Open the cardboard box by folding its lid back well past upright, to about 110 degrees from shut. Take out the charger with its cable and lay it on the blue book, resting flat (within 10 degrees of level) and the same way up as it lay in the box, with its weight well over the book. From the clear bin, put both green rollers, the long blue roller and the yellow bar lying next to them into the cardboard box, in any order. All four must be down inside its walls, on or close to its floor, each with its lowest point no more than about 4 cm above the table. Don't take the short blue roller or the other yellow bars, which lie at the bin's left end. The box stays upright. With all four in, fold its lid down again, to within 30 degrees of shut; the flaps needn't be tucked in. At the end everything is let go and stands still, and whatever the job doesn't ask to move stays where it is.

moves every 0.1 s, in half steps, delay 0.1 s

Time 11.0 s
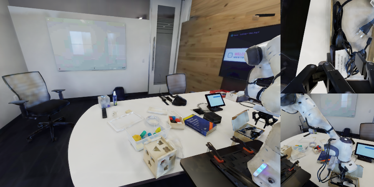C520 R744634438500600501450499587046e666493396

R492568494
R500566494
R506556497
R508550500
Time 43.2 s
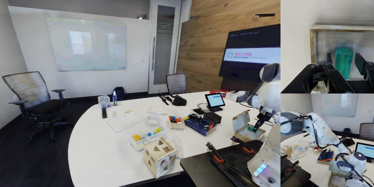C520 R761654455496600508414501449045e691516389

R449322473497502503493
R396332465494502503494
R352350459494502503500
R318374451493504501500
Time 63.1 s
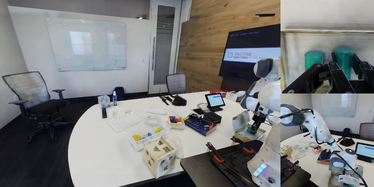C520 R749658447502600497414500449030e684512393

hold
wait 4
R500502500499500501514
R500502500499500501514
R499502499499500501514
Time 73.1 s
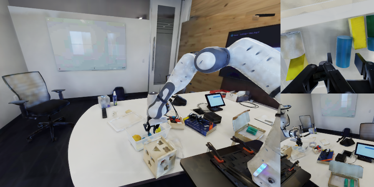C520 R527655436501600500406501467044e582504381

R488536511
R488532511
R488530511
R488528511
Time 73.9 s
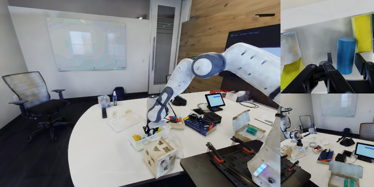C520 R526661437501600500406501467044e581509382

R491512505
R491510505
R491508505
R490508507
R491508505
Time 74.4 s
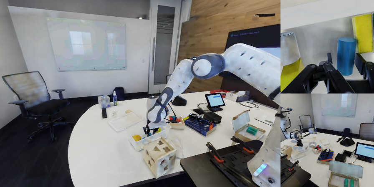C520 R526662437501600500406501467044e581510383

R493508504
R494508503
R494506503
R494506503
R494504503
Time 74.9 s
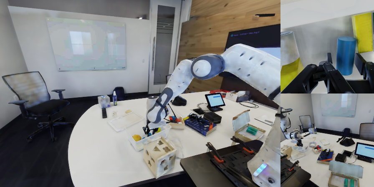C520 R526662437501600500406501467044e581511383

R496504501
R496504501
R496502501
R497502500
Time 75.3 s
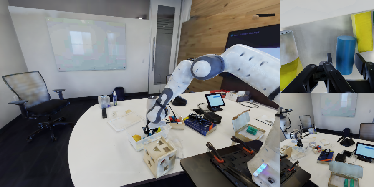C520 R526662438500600501406501467044e581511383

hold
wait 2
R499502499499502501460
R499502499499502501460
R500502500499502501460
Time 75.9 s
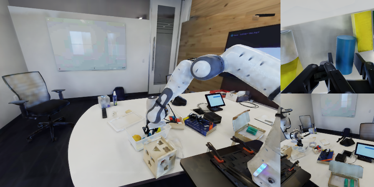C520 R525663438500600501406500467037e581511383

R500502500499500501468
R499502499499500501470
R499502499499500501470
R499502499499500501470
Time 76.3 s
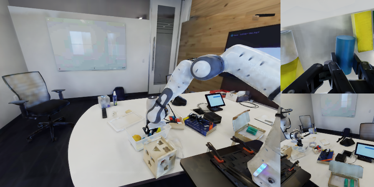C520 R525663438500600501406500467030e581511383

R499502499
R499502499
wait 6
R502478496
R506454492
R505412493
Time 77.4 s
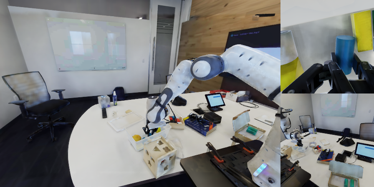C520 R525662438500600500405500468030e581511383

R507372493
R512326492
R519296485
R562296482496498496490
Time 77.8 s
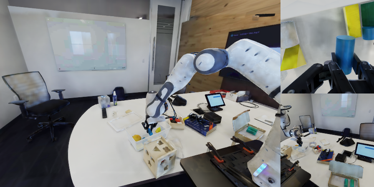C520 R523649440498600502405499468030e583502381

R603308480496498496490
R660360477496496496490
R698404477496496496490
R719440474497496494490
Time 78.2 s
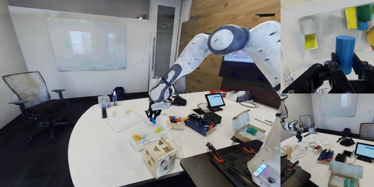C520 R532626442498600501406499466030e593484377

R721454475499496496490
R712458475501494499490
R705456476503494500490
R701452477503494500490
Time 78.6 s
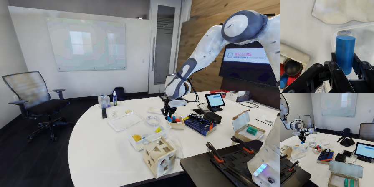C520 R563622443500600499406500465030e606473376

R701450477503494500490
R696450478503494500490
R695450480503494503490
R691452481503494503490
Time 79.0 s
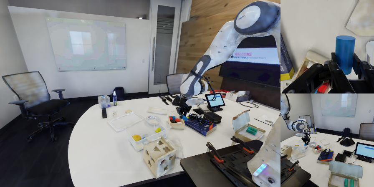C520 R592619443501600498407500462030e619466374

R689454482504494502490
R688454484504494502490
R685456484504494502490
R682456483503494500490
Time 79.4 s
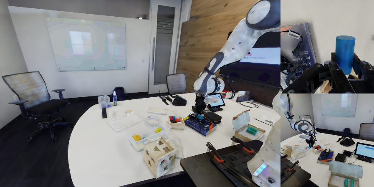C520 R621616444500600498408500460030e631462371

R681458485503494500490
R679458486
R678460485501494501490
R676460486
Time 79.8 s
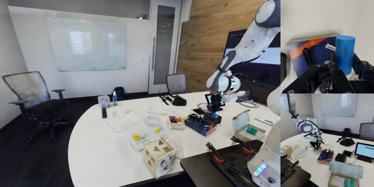C520 R650612444501600500409500458030e640460369

R675458490499494501490
R674458496
R676460500499494501490
R677466502500494503490
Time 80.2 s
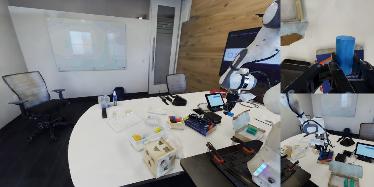C520 R678608443501600500410501456030e648460368

R678474503499494501490
R678502506499494501490
R677526507497494500490
R665566509497494500490
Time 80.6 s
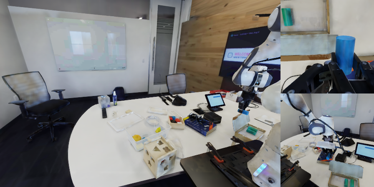C520 R705605443500600501412501453030e657463369

R655598510497494500490
R631624513496494501490
R612640517499494501490
R578646521
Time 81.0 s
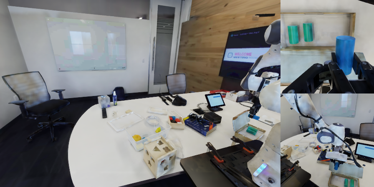C520 R727618442500600499413499451030e668474379

R553646522
R530632521
R516618521
R512592519
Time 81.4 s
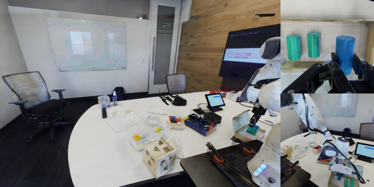C520 R734640442499600498413498450030e677490387

R513574518
R513556515
R515544513
R514532512
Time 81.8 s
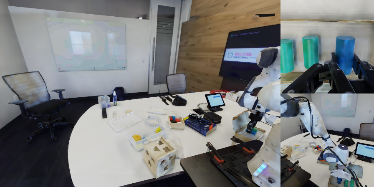C520 R734653443499600498414498450030e681500391

R512524511
R509518510
R509512510
R508504509
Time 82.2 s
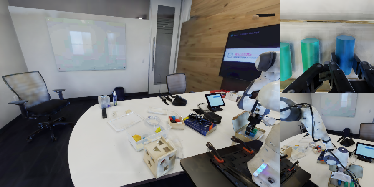C520 R735658444499600499414498450030e682504392

R510498508
R510494508
R508494506
R507494505
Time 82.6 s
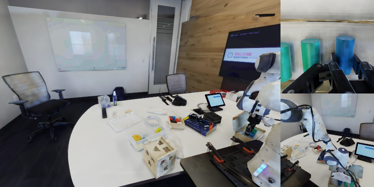C520 R735659444499600499414498450030e683506393

R507494505
R507494505
R507494505
R507494505
R507494505
R506494503
R503496503
R501496501
R500496500
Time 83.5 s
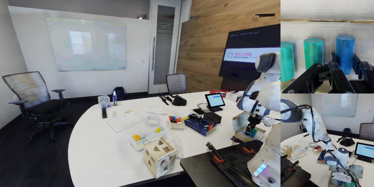C520 R736659445500600500414500450030e683506393

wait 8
R497496500500500500515
R497496500500500500515
R499496499500500500515
R499496499500500500509
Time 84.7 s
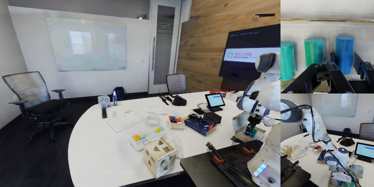C520 R736659445500600500414500450040e683506392

hold
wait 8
R495476494
R492452491
R493412493
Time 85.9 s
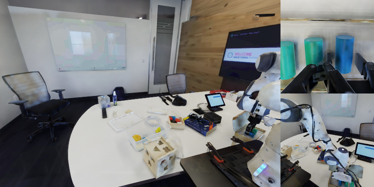C520 R736658445500600500414500450045e682504392

R496378496
R478344493496500501493
R461324487494500503493
R422324479493498501494
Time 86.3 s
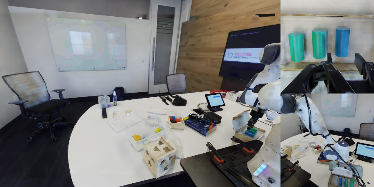C520 R736642447500600503413501450041e679493388

R391332472492500500500
R359356463492500500500
R341376458490500498500
R324414455492502497500
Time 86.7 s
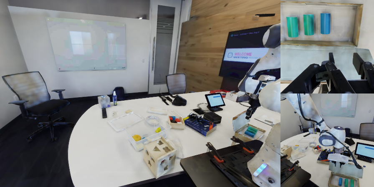C520 R722619447499600503414500449038e668474380

R318442454492502497500
R317472456494502497500
R321492460496502496500
R326502466497502494500
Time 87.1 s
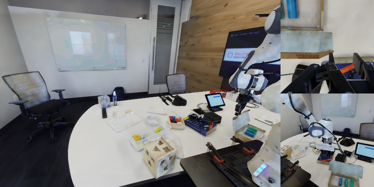C520 R693611443497600500415498448038e655463371

R326506472500502494500
R325506480500502494500
R325504483500502494500
R325502486500502494500
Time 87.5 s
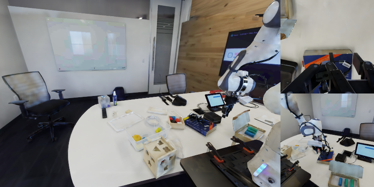C520 R665613438498600499415497447038e646459367

R326502487503502494500
R326504490503504494500
R326504490503504494500
R325506491
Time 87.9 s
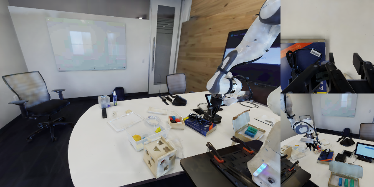C520 R637615434499600498415498447038e637458366

R323506496
R322510497
R322514500
R320520504502502496500
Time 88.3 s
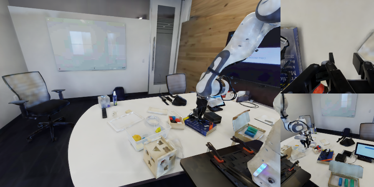C520 R609615430499600499415498447038e628458365

R317524509
R315528511
R314530509
R314532509
